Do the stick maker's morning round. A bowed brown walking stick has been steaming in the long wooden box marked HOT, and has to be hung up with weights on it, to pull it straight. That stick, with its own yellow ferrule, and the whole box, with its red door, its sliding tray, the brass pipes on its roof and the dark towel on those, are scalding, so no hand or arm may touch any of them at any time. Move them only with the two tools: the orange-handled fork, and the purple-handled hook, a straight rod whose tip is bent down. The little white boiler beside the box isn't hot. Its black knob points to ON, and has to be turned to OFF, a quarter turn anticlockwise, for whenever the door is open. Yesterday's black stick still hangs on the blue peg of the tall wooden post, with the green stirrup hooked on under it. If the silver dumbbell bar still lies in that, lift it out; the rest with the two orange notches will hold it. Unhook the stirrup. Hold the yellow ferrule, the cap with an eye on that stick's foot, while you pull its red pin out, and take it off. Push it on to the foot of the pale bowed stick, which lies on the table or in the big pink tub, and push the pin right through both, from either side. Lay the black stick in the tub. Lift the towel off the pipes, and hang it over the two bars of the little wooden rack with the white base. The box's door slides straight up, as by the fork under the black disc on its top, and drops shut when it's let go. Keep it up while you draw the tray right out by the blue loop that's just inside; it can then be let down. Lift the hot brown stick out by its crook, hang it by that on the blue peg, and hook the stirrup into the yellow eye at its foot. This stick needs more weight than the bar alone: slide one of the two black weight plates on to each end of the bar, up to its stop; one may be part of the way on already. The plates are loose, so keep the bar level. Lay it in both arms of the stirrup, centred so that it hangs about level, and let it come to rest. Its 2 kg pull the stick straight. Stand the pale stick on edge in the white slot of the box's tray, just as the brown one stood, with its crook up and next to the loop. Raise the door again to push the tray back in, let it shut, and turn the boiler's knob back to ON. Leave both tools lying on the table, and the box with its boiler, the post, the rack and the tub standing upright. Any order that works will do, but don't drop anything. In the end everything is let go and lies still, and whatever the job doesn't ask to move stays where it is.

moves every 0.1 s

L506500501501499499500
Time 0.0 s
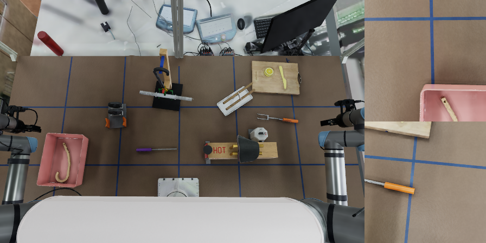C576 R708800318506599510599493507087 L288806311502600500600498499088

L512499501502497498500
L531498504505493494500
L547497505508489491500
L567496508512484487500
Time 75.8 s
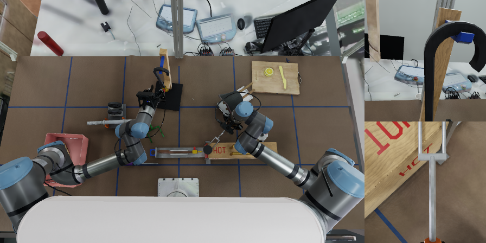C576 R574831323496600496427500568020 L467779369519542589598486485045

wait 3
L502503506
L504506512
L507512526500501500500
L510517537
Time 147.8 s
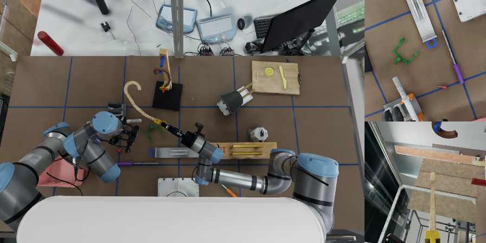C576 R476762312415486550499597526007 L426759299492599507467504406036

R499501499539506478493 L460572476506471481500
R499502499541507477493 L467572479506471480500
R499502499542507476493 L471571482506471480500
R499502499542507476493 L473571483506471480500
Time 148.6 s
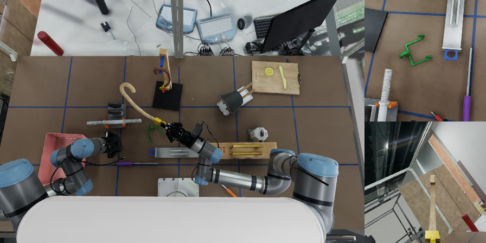C576 R476762312415486550537551578007 L413796291519596521519517403036

R500501500541507476493 L465592483507463475500
R500501500537506478493 L463598482508461474495
R500501500534505481493 L461601481508459473495
R500502500526504485493 L460602481508459472495
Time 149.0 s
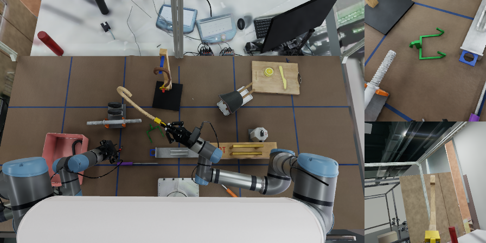C576 R476762312415486550548516586007 L405820288530589535552516416035

R501502500520503489493 L459602482508459472490
R501502501512502493493 L462592483508463474500
R501502501507501495493 L466583485507466477500
R501501501504501497493 L474564488506474482500
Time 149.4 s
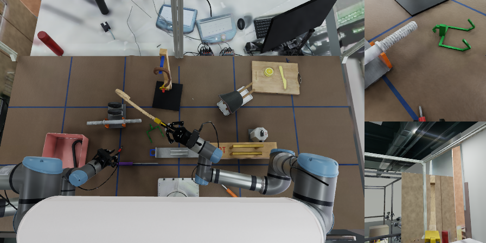C576 R476762312415485550550502586007 L396843284534579551578507437028

L481548491504480486500
L488530494503488491500
L493518497502493495500
L496509498501496497500
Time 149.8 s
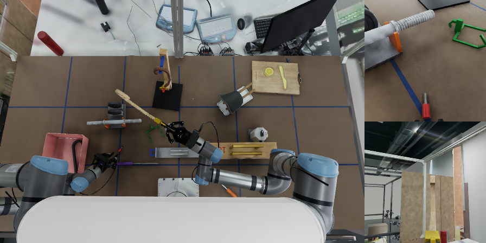C576 R476762312415486550551500586007 L393852282534575557585501448026

L498504499
L499502500
hold
hold
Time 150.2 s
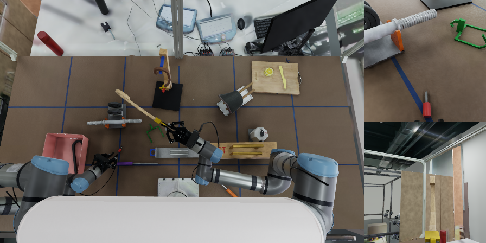C576 R476762312415486550551500586007 L393853282534574558586500449026

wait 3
L502505505
L505511510
L508519516500501501500
L511526521
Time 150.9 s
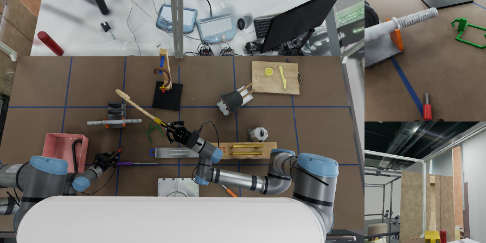C576 R476762312415486550551500586007 L394855284534574558586500449026

L511526521
L511525520
L508518514
L505511509
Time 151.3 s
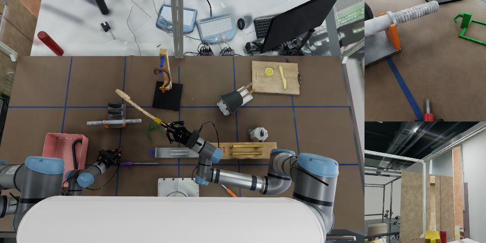C576 R476762312415486550551500586007 L396861288534574558586500449026

L503506505
L501503503
L500501501500501500474
L500500501500501500474
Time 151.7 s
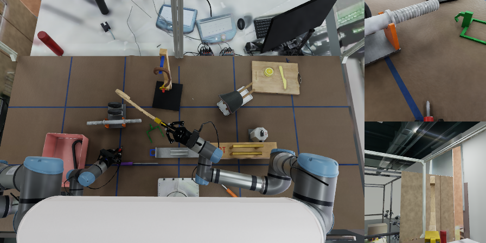C576 R476762312415486550551500586007 L397862290534574558586500449026

L500500500500501500474
hold
L500500500500500500483
L500500500500500500488
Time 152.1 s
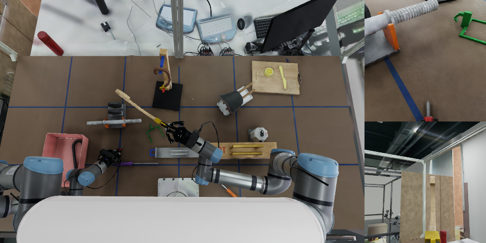C576 R476762312415486550551500586007 L397862290535574557585500448012

L500500500500500500488
L500493500500500500488
L500487500
L500467500
L499450500
L504428500
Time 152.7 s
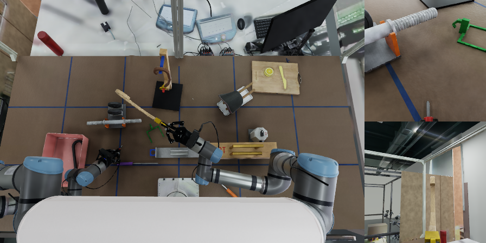C576 R476762312415486550551500586007 L397856290535574557585500448012

L509412500
L523403501
L535399501
L548400502
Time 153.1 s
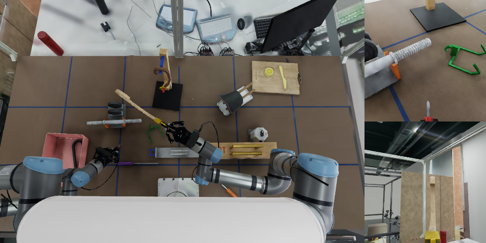C576 R476762312415486550551500586006 L402834290535574557585500448012

L558402503
L564405503
L568406503
L571407503
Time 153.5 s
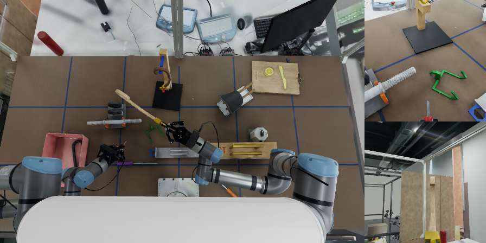C576 R476762312415486550551500586006 L417811290535574557585501448012

L572407504
L571408504501499499490
L571408504
L570408503
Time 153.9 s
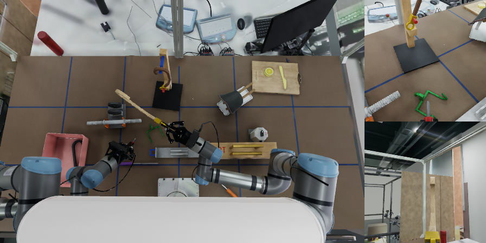C576 R476762312415486550551500586006 L435789291535574558586500448012

L570408504
L566416509
L561425514
L552444525
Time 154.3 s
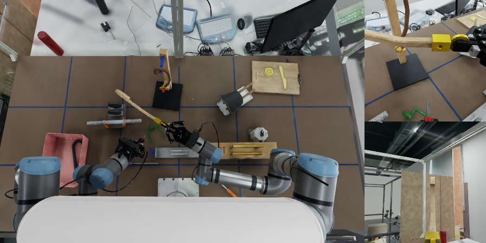C576 R476762312415486550551500586006 L452770293535574558586500449012

L546461535
L535476536
L527487534
L517493524
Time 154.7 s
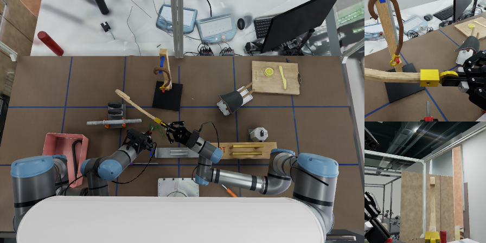C576 R476762312415486550551500586006 L461762301535573558586500449012

L510497516
L505499508
L502500504
L501500502
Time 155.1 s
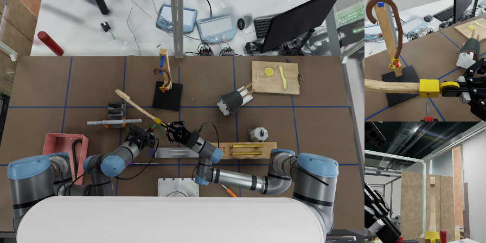C576 R476762312415486550551500586006 L463762303535573558586500449012

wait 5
L500500500501500500490
L501500501502501499490
L502500502
L503500503
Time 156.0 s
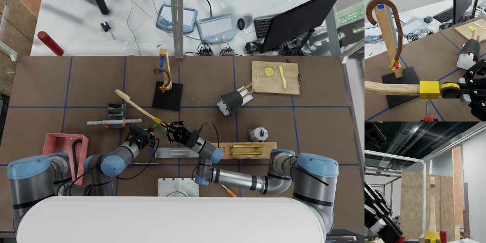C576 R476762312415486550551500586006 L464762304535573559586500448012

L503501505
L504500506
L504500507
L505500508
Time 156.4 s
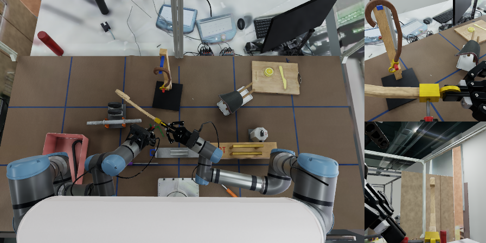C576 R476762312415486550551500586006 L464762305536572559585501448012

L506499509
L506499510
L507499511
L507499512
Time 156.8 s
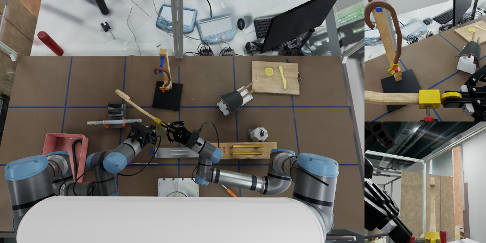C576 R476762312415486550551500586006 L466762308536572559585501448012

L507499511
L507499511
L505499508
L503499505
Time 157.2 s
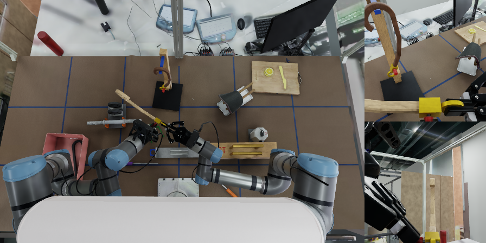C576 R476762312415486550551500586006 L467762310536572559585501448012

L502500503
L501500502
hold
hold
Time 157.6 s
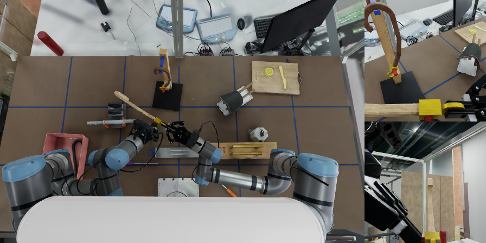C576 R476762312415486550551500586006 L467762311536572559585500448012

hold
hold
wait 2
L500499500500500500514
L500499500500500500510
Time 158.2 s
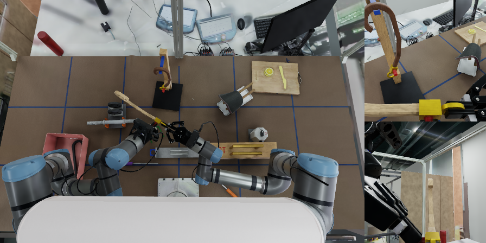C576 R476762312415486550551500586006 L468762311536572559585500448012

L500499500500500500510
L500499499500500500510
L498495496500500500509
L496492492
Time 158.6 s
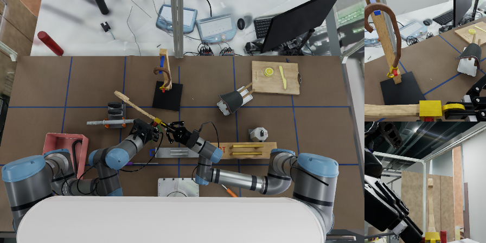C576 R476762312415486550551500586006 L467761311536572559585500448022

L490481484
L486472478500501500500
L479466476498505503500
L473463477497510505500
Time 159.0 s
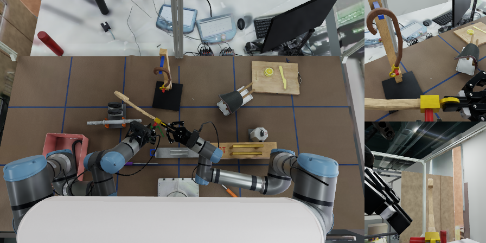C576 R476762312415486550551500586006 L464756306536573559585501447022

L463460482495519510500
L454458487493526514500
R499500499500499500493 L446455490492533518500
R499500498500498500493 L441452491491538521500
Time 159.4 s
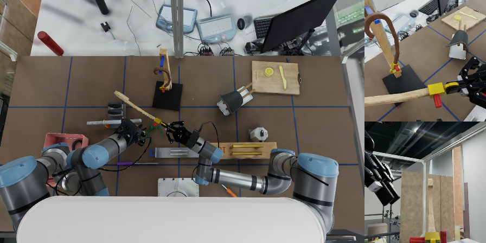C576 R476762312415486550551500586006 L456747304537578550575506434022

R497500495500494500493 L438450491490541522500
R497499492500492500493 L437449491489542522500
R496498490500488500493 L439450492489540521500
R495497487500486500493 L443452493489538519500
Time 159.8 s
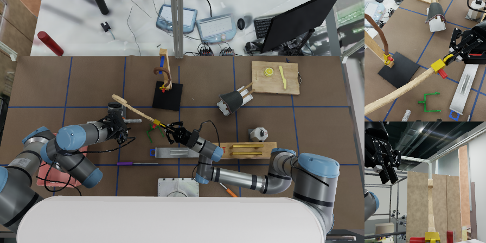C576 R475762310412486544545500589006 L439735302533590528543512410022

R494497485500484500493 L448455494490535517500
R494497484500482500493 L452458495491533516500
R493497483500482500493 L460466500492531515507
R493496482500481500493 L467474504492530514507
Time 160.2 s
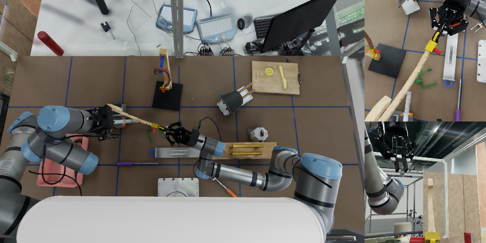C576 R473761306406486531532500595006 L426725302524596513514509401022

R493496484500483500493 L479487512492527514514
R494496485500484500493 L490498519493525513514
R496497489500488500493 L497504521494521511515
R497497492500490500493 L501508521495517509511
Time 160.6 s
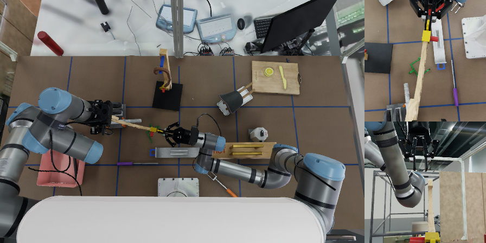C576 R472761302403486520520500598006 L423723305516599504494505400033

R498498495500494501493 L502507515497511506508
R499498497500496501493 L502506509498507504500
L502504505499504502500
L501502502
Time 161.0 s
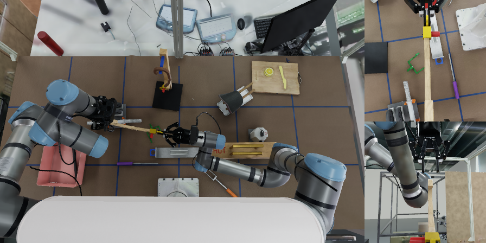C576 R471760301402486514514501599006 L423725309511599500484502401041

hold
hold
hold
hold
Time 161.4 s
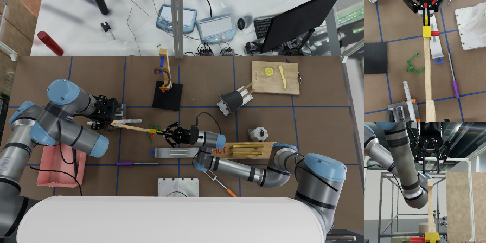C576 R471760301402485514514501599006 L423725309511599500484501401041

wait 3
L501506499
L501512499
L502523498
L503534497499499500500
L503534497
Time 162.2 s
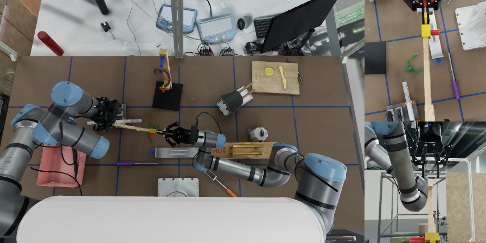C576 R471760301402485514514501599006 L424730308511599499484501401041

L503531497
L502522498
L501514499
L500508500
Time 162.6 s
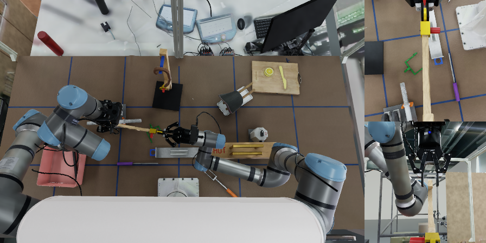C576 R471760301402485514514501599006 L425736308511599499484500401041

L500504500
L500502500501500500460
L500501500501500500460
L500500500500500500460
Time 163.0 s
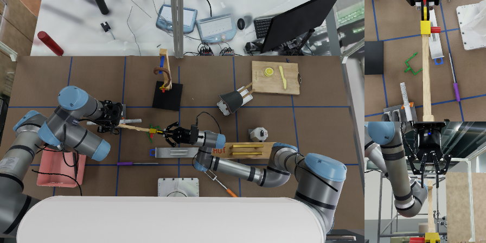C576 R471760301402485514514501599006 L425737308511599499484501401036

hold
L500499500500500500468
L500499500500500500483
L500499500500500500486
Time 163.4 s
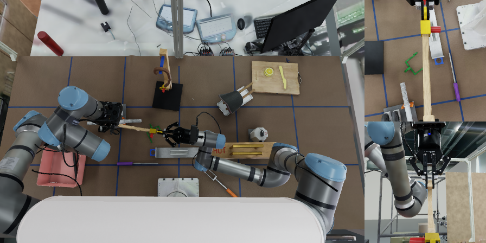C576 R471760301402485514514501599006 L425737308511599499484501401015

L500499500500500500486
L500499500500500500486
hold
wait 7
R500500501500500499523
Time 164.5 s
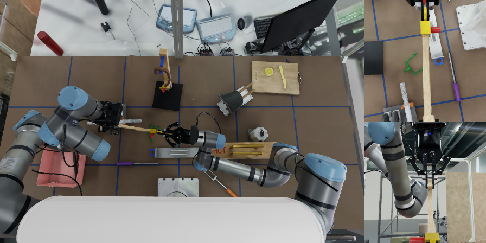C576 R471760301402485514514501599006 L425736308511599499484501401015

R500500501500500499523
R500500501500500500523
R500500501500500500523
R500499501500501500519
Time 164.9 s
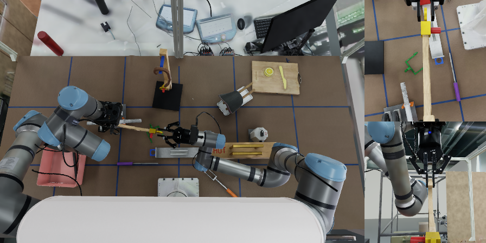C576 R471760301402486514514501599028 L425736308511599499484501401015

hold
hold
hold
hold
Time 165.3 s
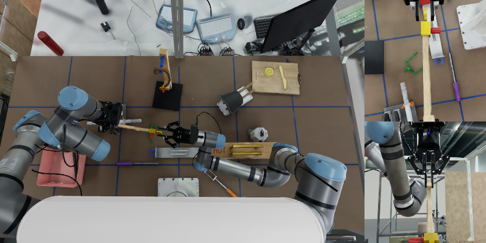C576 R471760301402486515515501599029 L425736308511599499484501401015

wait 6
R507501499
R513501498
R523501497 L502506498
R532500496 L505512496500499499490
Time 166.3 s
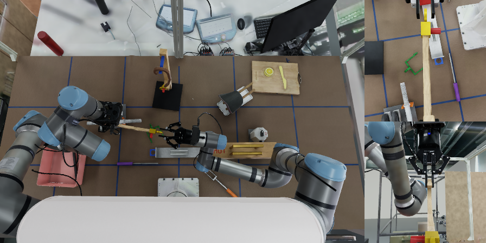C576 R474761300402486515515501599029 L425737308511599499484501401015

R533499494501502500500 L512529490500498498490
R532498492501504500500 L518543484500497497490
R526496487501509500500 L525560478500497495490
R521495480500513500500 L531571474500496494490
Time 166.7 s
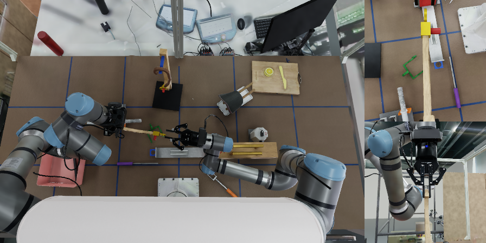C576 R481760298403486518518500598029 L429746305513599499486501401015

R520493468500522500500 L535579471499496494490
R522491457499530499500 L537583470499496493490
R530495449497533495500 L539585470499496493490
R538500445495533490500 L540586471499496493490
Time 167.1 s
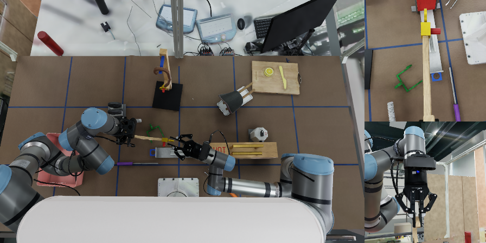C576 R486758288409486538539501592029 L437766298518598499489501401015

R552512444489526481500 L542587474499495493490
R562523445484519474500 L544587476499495493490
R573532445479513468500 L546587479500495493490
R579538445476508465500 L548587481500495494490
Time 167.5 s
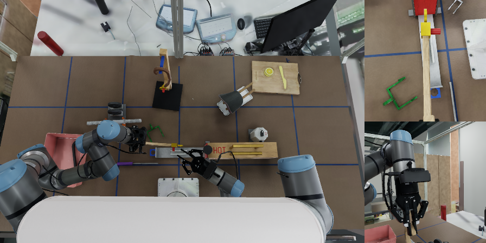C576 R500764274417509555555503583029 L448787292524597499493501400015

R584541445474506463500 L550587484500496494490
R586542444473504462500 L551586485499496494490
R587542444472504462500 L552586487499496494490
R587541445472504462500 L552586488499496494490
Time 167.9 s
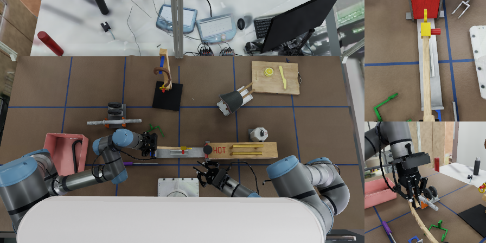C576 R520775260428547551560505580029 L460807289529596500496501400015

R587541445472504462500 L550582489499496494490
R587541445472504462500 L548578490500496494490
R588541445473504462500 L539562491500497495490
R589541445473504461500 L531549493500498496490
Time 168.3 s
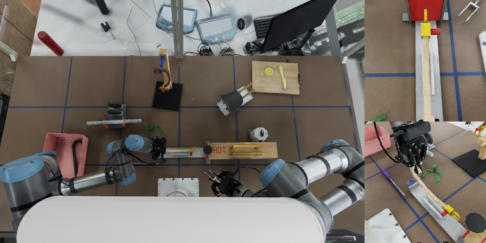C576 R540785245449578537563505577029 L471826286533594500499500400015

R588546446473504462500 L520532495
R587550447473504462500 L512519497
R580561452476504466505 L507510499
R573570456478504469505 L504504500
